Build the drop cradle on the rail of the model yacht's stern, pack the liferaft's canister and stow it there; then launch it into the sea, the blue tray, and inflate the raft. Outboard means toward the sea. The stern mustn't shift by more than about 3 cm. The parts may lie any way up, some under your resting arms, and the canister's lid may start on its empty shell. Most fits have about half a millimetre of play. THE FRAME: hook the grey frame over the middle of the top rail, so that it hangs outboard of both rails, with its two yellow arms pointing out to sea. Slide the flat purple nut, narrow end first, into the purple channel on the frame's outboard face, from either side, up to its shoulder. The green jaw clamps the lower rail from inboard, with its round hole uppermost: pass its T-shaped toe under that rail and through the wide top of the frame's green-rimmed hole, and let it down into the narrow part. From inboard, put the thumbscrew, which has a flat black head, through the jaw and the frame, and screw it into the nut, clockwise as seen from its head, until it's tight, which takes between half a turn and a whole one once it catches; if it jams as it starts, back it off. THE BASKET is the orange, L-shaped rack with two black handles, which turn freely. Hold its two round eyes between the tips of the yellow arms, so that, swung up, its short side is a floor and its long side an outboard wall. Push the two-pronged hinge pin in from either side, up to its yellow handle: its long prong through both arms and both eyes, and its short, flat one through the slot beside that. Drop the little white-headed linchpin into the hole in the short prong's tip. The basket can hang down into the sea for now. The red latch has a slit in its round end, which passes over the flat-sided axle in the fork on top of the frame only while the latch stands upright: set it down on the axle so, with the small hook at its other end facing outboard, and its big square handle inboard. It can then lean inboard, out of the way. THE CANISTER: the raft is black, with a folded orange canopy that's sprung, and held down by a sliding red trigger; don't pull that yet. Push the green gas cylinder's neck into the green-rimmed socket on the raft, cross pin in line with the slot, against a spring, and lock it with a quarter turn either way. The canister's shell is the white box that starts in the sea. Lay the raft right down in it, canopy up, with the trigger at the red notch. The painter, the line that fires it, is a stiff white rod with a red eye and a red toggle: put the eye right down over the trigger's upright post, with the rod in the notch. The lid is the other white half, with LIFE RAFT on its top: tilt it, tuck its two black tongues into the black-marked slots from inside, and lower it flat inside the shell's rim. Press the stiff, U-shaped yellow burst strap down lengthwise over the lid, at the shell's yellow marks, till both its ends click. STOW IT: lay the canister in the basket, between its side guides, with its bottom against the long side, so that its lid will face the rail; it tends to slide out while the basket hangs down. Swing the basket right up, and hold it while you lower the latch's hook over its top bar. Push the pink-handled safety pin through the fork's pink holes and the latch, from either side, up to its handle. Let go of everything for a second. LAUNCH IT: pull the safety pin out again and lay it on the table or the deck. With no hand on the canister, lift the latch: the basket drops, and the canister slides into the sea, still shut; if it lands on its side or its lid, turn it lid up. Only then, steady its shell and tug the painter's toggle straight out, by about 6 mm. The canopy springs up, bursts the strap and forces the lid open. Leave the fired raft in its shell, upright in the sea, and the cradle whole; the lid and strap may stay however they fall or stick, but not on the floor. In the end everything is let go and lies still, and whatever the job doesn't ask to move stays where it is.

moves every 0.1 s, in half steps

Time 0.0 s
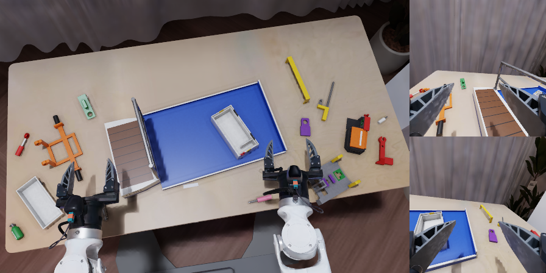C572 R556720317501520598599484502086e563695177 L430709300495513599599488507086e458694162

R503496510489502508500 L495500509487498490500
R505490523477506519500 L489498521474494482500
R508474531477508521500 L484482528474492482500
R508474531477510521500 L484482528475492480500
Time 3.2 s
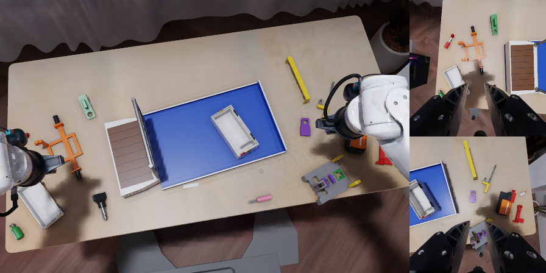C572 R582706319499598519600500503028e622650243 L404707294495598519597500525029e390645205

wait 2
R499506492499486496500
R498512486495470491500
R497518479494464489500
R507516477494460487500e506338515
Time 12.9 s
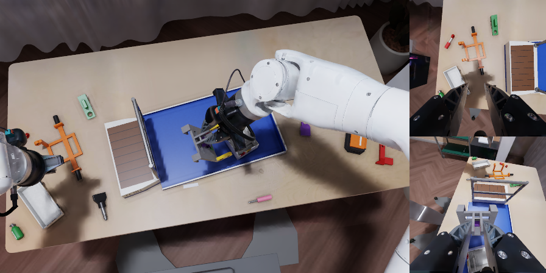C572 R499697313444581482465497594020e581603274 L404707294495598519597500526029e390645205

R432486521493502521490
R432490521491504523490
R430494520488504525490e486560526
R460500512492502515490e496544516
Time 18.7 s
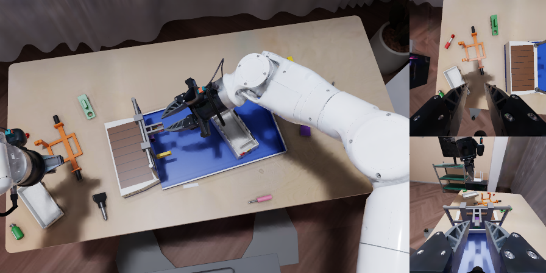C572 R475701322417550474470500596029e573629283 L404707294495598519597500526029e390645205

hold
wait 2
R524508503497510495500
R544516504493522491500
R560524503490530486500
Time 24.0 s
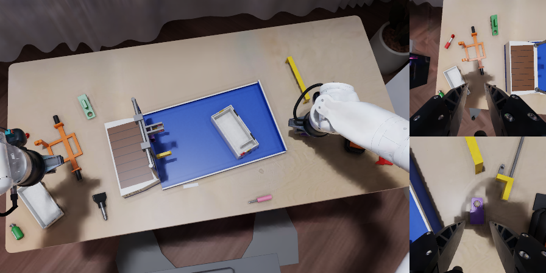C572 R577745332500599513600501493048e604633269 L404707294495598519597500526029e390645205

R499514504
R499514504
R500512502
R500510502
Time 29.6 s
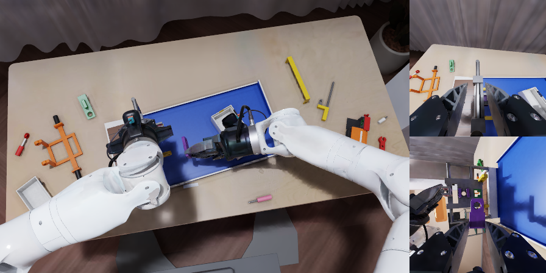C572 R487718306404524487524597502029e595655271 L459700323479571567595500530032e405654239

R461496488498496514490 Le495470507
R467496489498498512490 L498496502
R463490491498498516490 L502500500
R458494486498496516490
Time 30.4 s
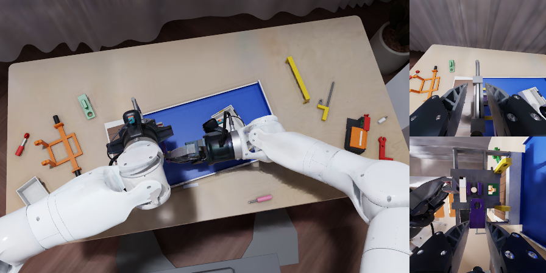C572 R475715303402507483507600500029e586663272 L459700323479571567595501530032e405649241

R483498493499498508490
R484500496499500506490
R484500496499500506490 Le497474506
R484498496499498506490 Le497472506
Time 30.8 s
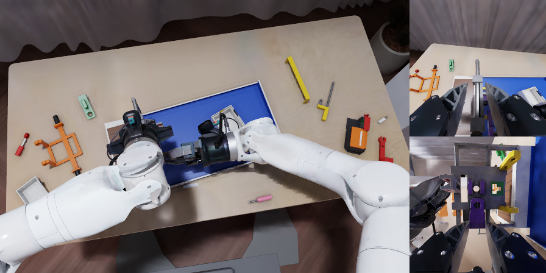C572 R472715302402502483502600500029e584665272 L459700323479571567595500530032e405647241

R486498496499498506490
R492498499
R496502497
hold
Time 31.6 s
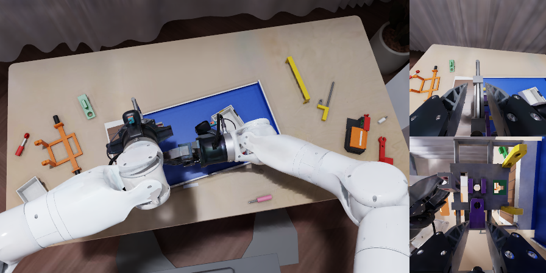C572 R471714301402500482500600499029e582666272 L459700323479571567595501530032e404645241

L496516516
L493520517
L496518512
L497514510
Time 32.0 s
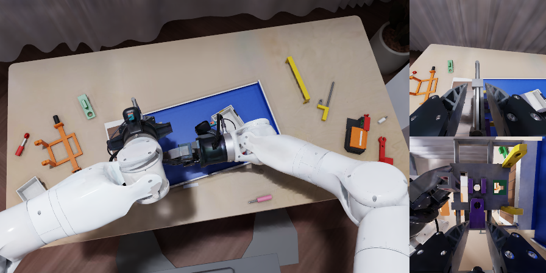C572 R471714301402500482500600499029e582666272 L459703326479571567595500530032e405646242

L497512510e501488506
L497514510e501486506
L494508511
L497508508
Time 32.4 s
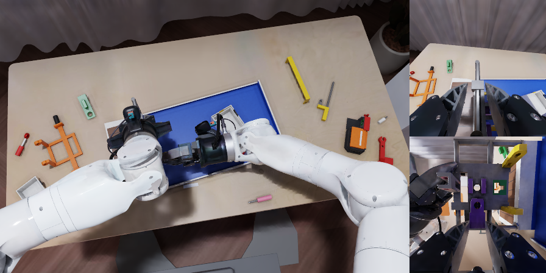C572 R471714301402500482500600499029e582666272 L458705327479571567595500530032e406644243

L497506508
L499504504502500500468
L500502502502500500468
L500504498500500500479
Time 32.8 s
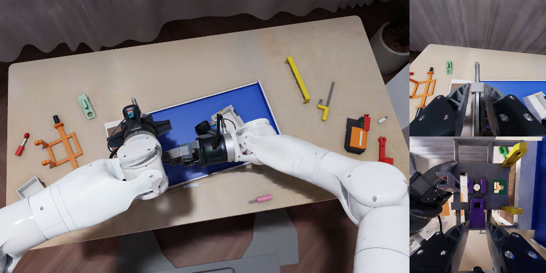C572 R471714301402500482500600499029e582666272 L458705328479570568595500530022e406645243

L498504498498500500479
L500504498498500500479
hold
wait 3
R495500503500496498490
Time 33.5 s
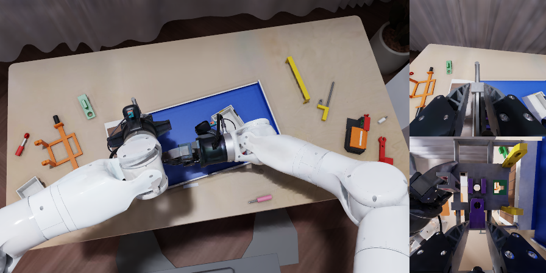C572 R471714301402500481500600499029e582666272 L458705328479571568595500530022e406645243

R491500505502492498490
R493498507
R497500506
R498500502
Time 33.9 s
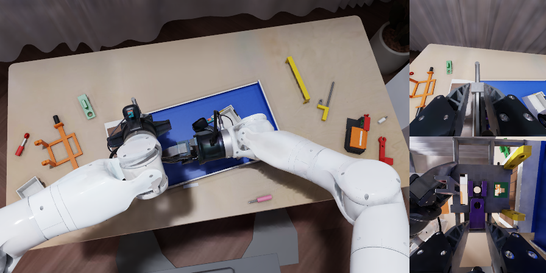C572 R470714303402501479501600500029e579666273 L458705328479571568595500530022e406645243

R498500502
hold
R498500502
hold
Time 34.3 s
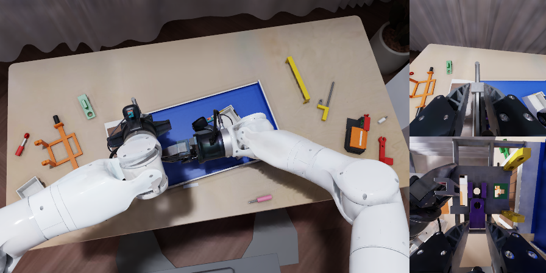C572 R470715303402501479501600500029e578666273 L458705328479571568595500530022e406645243

hold
R500500500
R498500502
Re493490507
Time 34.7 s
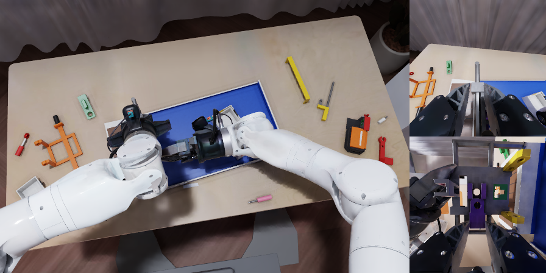C572 R470715304402501479501600500029e578666273 L458705328479571568595500530022e406645243

R498498502e495490507
hold
hold
R498500502
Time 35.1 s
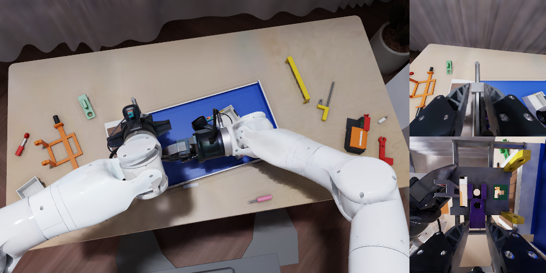C572 R469715304402501479501600500029e577665274 L458705328479571568595500530022e406645243

R497500504
R497498504
R499498504
hold
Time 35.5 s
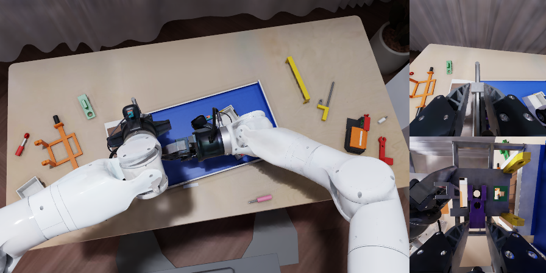C572 R469714304402501479501600500029e576665274 L458705328479571568595500530022e406645243

R500500502
hold
hold
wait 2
R497500506
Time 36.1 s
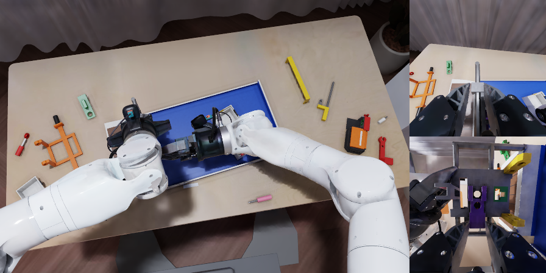C572 R469714305402501479501600500029e576665275 L458705328479571568595500530022e406645243

R496500512
R496500516500502500490
R496500516
R496500516500504500490
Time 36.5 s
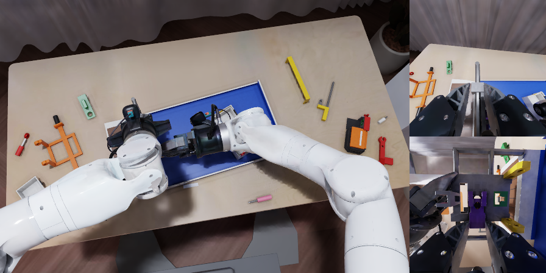C572 R468714307402501479501600500029e574665275 L458705328479571568595500530022e406645243

R496500516
R496500516
R496500516
R497500510
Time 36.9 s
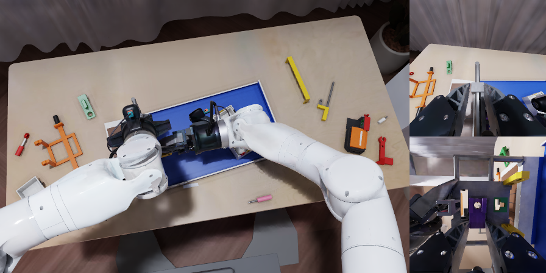C572 R467714310402501480501600500029e572666275 L458705328479571568595500530022e406645243

R499500504
hold
hold
R500500502500502500514 L500502500500500500514
R500500502500502500509 L500502500500500500509
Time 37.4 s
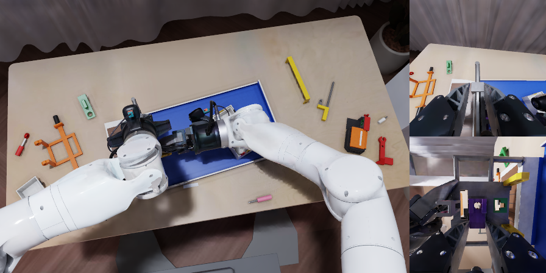C572 R467714310402501480501600500034e572666275 L458706328479571567595500530027e406645243

R502500502500502500507 L500500500500500500507
L499494504
L500494502
L500494502
R512500502 L500484500
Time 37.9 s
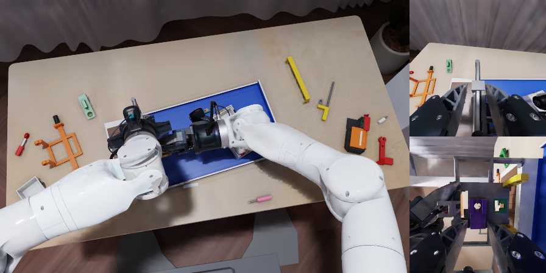C572 R467714310402501481501600500038e572666275 L458706328479571567595500530031e406645243

R521500505 L501474496
R523502505 L501474494
R514502502 L501484496
R512502504 L500488498
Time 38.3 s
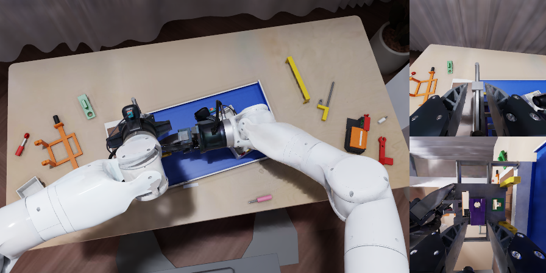C572 R471714311402500481500600500038e574665275 L458702327479571567595500530031e405643243

R514500502 L500486498
R518500505 L501482496e498476502
R518500503 L499482496e498472502
R516500502 L498482498
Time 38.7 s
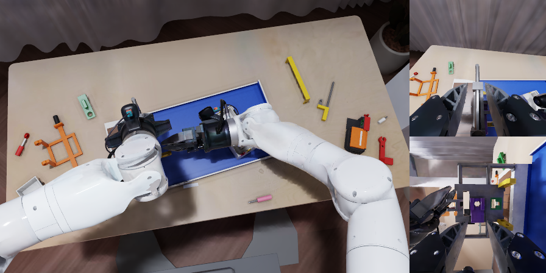C572 R473714311402501481501600500038e575665275 L458700326479571567595500530031e405640243

R510500501 L500490498
Re495490505 L500494498
Re495490505 L498496500
hold
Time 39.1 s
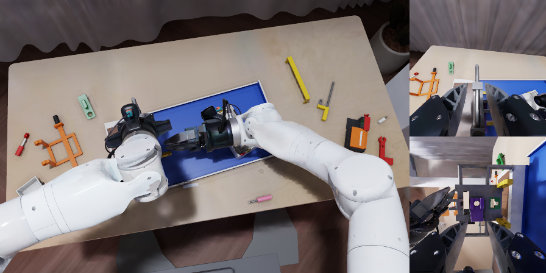C572 R475714312402501481501600500038e576664275 L459699326479571567595500530031e405639243

hold
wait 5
L491496505507514509500
L484492510512526518500
L481496507511530522500
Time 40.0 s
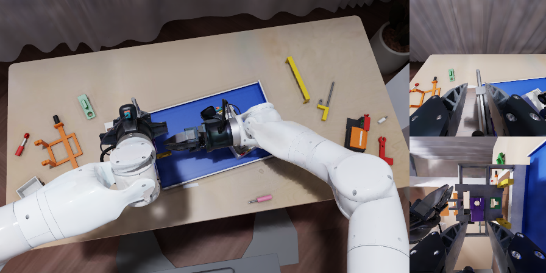C572 R475714311402501481501600500038e576664275 L457697327481566572598505521031e403639240

L483496508511530522500
L481498505509530522500
L481498505507530521500
L479498507507530521500
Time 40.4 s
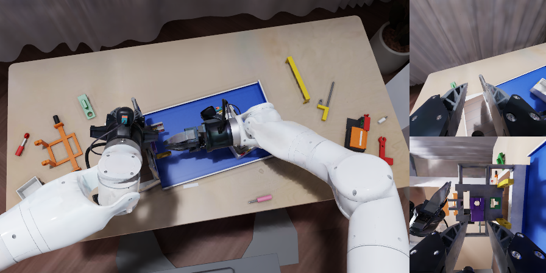C572 R475714311402501481501600500038e576664275 L453696330490557582597522497031e398636233

L478500509507530521500
L477504509505530523500
L474504510505530523500
L472504512505528523500
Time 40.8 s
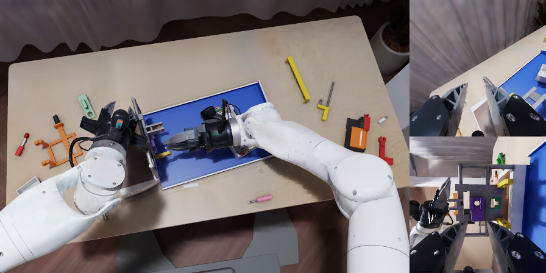C572 R475714311402501481501600500038e576664275 L449695332500552585589538476031e394634226

L470506510503528525500
L470508510501528524500
L468508512501528524500
L470508514500528526500e495502481
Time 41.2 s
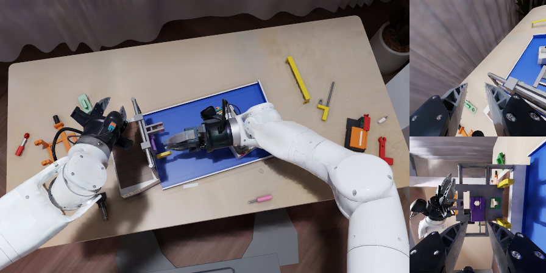C572 R475714311402501481501600500038e576664275 L444696334510552585574554459031e393632221

L468508514500526526500e494502485
L468512514501526524500
L468512514499528524500
L466510513498526526500
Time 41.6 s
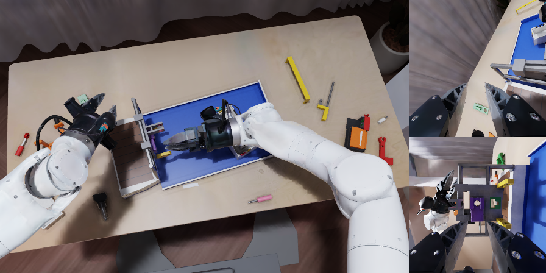C572 R475714311402501481501600500038e576664275 L440698336517554582555564446031e392632219

L466508513498526528500
L468512514496526528500
L470510514496526528500
L470512514496526528500
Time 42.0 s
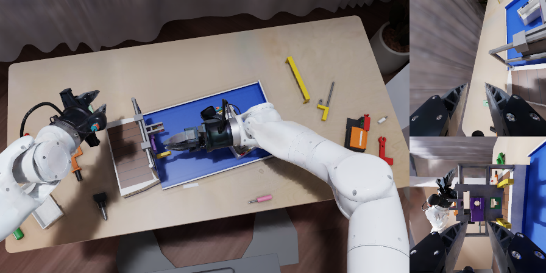C572 R475714311402501481501600500038e576664275 L434699339523560577526572436031e393629221

L470514514496526528500
L470516512496524530500
L470518512496524530500
L472518512494524529500
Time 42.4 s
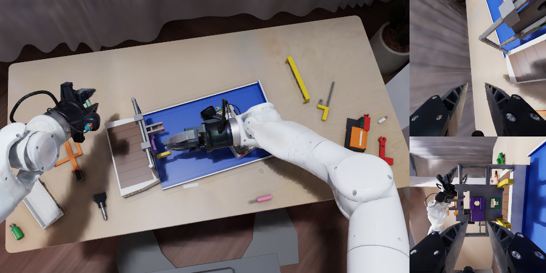C572 R475714311402501481501600500038e576664275 L429702341524566571502573432031e394627225

L470520512493524531500
L474522512493524531500e510502526
L472526510491522531500e512506526
L477530509491522531500
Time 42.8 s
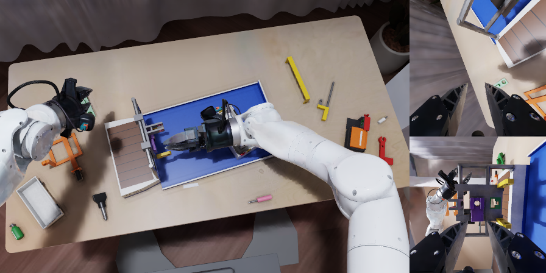C572 R475714311402501481501600500038e576664275 L424707343519575563470566431031e397626231

L477532509493522531500
L477538507493520531500
L475540506491520533500
L479544505491520533500
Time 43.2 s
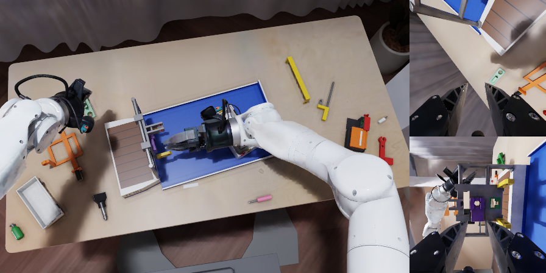C572 R475714311402501481501600500038e576664275 L420713346510581558446553435031e401626238

L477546505491520533500
L479552503491518533500
L479552503491518535500
L480556501491518535500
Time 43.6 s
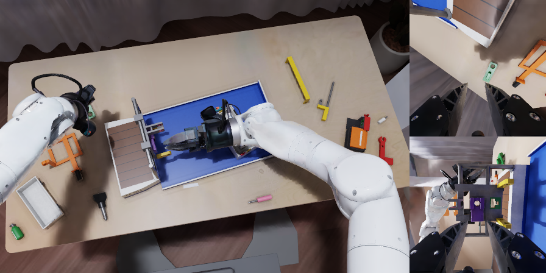C572 R475714311402501481501600500038e576664275 L416722347498585553426535442031e406627245

L479556503491518535500
L480554501493516533500
L484546500494512527500e521526523
L486538498495510521500e516526516
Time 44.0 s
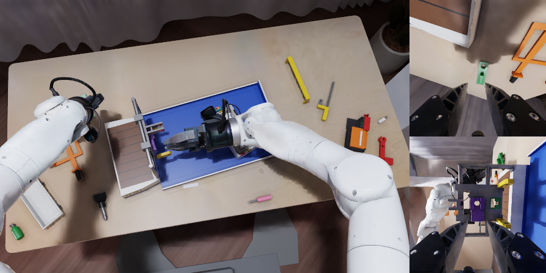C572 R475714311402501481501600500038e576664275 L413731348485585551415515449031e412630251

L494524499496506512500
L494518501496504512500
L490520501498504514500
L492522499498504512500
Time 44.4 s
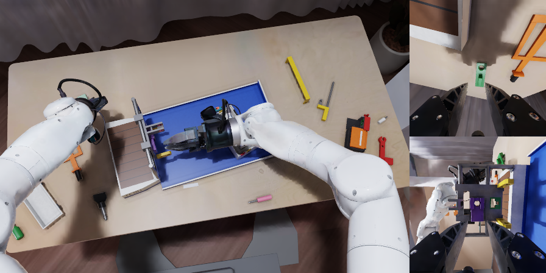C572 R475714311402501481501600500038e576664275 L412734349481584550413509452031e414632253

L490520497496504512500
L492518499496504512500
L494518499498504512500
L492518497499504510500
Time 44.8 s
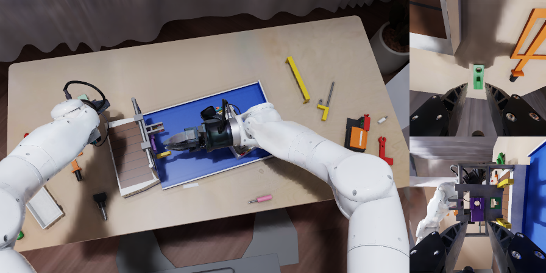C572 R475714311402501481501600500038e576664275 L411737349476583550411501455031e416634255

L494512497497502506500
L496506497
L498504498
L498504498
L498504498
L498504498
L498504498
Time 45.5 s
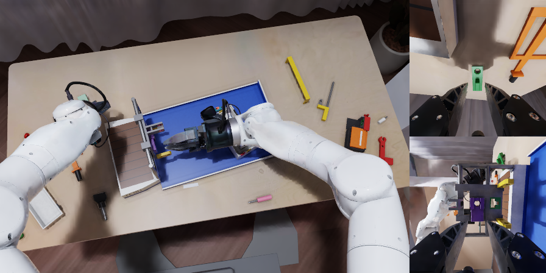C572 R475714311402501481501600500038e576664275 L411738349475583549411500455031e417635256

hold
hold
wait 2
L497510506
L494518511502502500500
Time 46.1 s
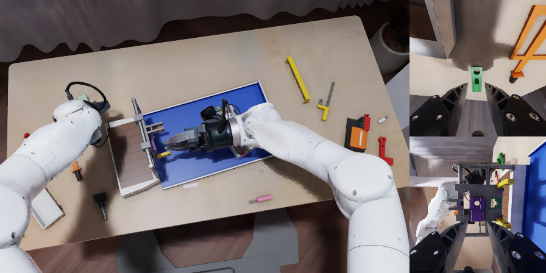C572 R475714311402501481501600500038e576664275 L410739349474583549411499455031e418635256

L496520514
L494512511
L497510510
L497510510
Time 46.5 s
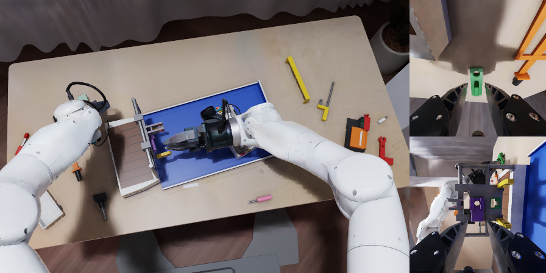C572 R475714311402501481501600500038e576664275 L409743351475583550410499456031e420639257

L499512508
L499510508
L499506506
L501504506
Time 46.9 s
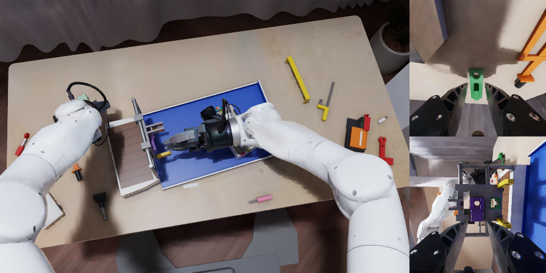C572 R475714311402501481501600500038e576664275 L409744352475583550410499456031e421641258

L501502504500500498469
L504502503500500498469
L502500502502500498483
L502500502502500500491
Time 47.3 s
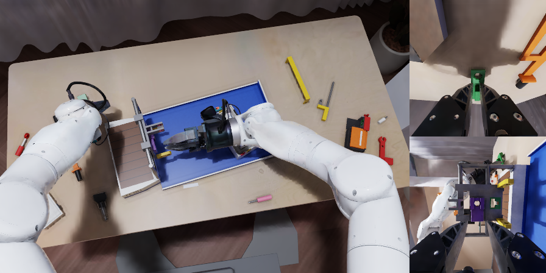C572 R475714311402501481501600500038e576664275 L409745353475583550410500456010e422642258

L502500500500500500491
L502500500500500500491
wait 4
L500484500
L500470500
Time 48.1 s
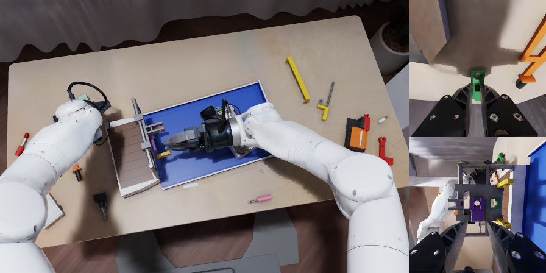C572 R475714311402501481501600500038e576664275 L409745352475583550410500456010e421641258

L497458504
L497458504
L498474502
L498488502
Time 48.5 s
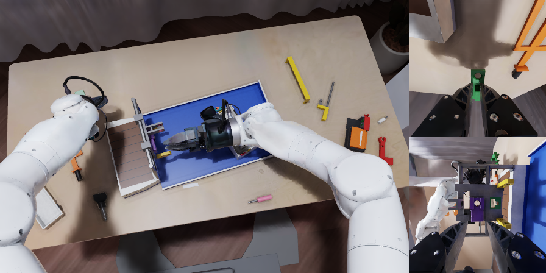C572 R475714311402501481501600500038e576664275 L409738353475583550410500456010e419636257

L498496500
L496496501
L496496501
L496498501
L496498501
hold
